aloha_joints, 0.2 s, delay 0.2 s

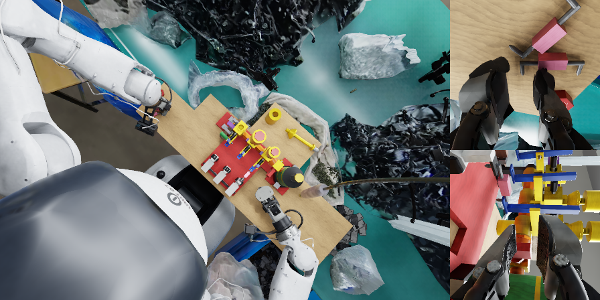R joints -108 -41 86 -100 -144 16 -60, 277 -168 156, 26 96 -12, 6 11 99, 18. L joints -22 -31 64 -119 120 -39 4, 252 318 59, 0 0 -100, -34 94 0, 20. Camera 241 -31 985, 6 6 -100, 69 -73 0
[-0.386, -0.539, 1.117, -2.069, 2.097, -0.688, 0.061, 0.17, -1.883, -0.720, 1.496, -1.754, -2.512, 0.283, -1.041, 0.15]

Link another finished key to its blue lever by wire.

[-0.363, -0.563, 1.116, -2.050, 2.079, -0.667, 0.042, 0.17, -1.883, -0.720, 1.496, -1.754, -2.512, 0.283, -1.041, 0.15]
